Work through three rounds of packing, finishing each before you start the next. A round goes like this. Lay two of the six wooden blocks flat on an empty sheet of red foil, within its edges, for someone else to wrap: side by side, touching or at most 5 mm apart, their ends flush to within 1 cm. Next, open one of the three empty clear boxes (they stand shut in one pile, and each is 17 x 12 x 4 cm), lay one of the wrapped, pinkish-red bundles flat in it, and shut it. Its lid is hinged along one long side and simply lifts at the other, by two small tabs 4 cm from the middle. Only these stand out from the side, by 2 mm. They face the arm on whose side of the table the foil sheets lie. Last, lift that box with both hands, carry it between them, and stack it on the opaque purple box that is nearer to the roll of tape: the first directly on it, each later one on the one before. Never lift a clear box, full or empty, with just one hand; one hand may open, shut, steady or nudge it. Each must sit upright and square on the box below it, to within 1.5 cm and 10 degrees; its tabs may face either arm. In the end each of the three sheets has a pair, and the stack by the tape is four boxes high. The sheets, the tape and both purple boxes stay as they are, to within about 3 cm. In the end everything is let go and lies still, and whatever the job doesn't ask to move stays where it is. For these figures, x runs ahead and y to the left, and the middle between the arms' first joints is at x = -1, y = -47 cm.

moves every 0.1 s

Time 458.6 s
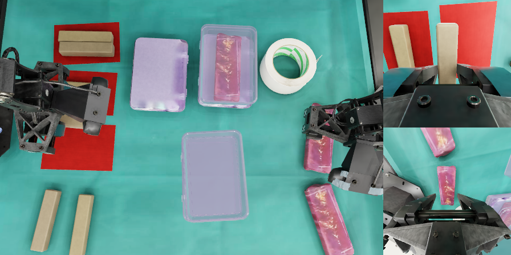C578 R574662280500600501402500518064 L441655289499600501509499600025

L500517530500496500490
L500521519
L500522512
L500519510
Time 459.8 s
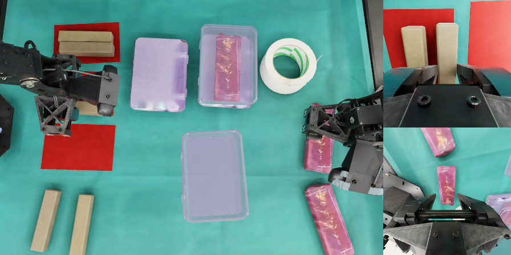C578 R574662280500600501402500518064 L442669297499600501507499600025

L499504501
L499501502
L498501501
L498501501
L499501502
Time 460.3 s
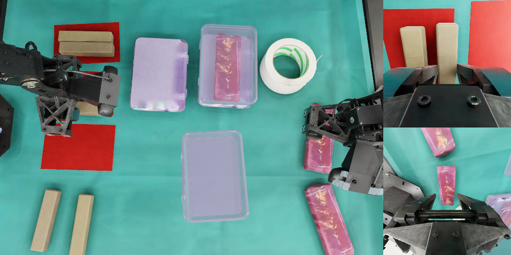C578 R574662280500600501402500518064 L442670297499600501506499600025

hold
hold
hold
hold
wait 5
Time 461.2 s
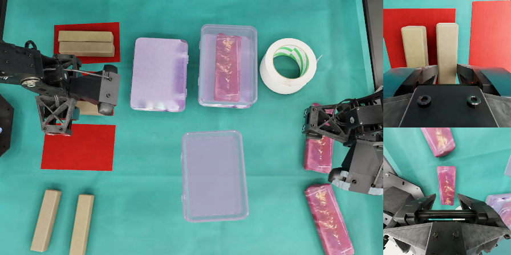C578 R574662280500600501402500518064 L442670297499600501506499600025

L499498498507500500514
L499495496513500500510
L500492491518502499517
L503489489519504498510
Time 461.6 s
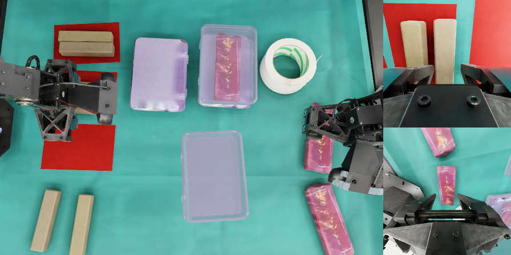C578 R574662280500600501402500518064 L440669297498599516504484599041

L503489494517504497513
L503491499515503498508
L503493508509501498505
L504495514504501498500
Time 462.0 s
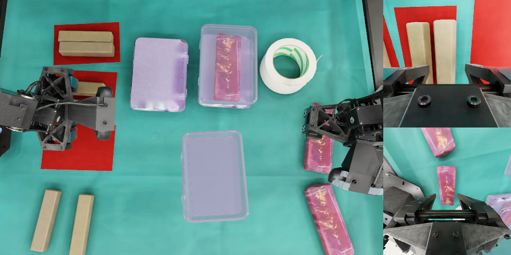C578 R574662280500600501402500518064 L441667297500595531506469595051

L503497519
L503497521
L503497521
L504497519
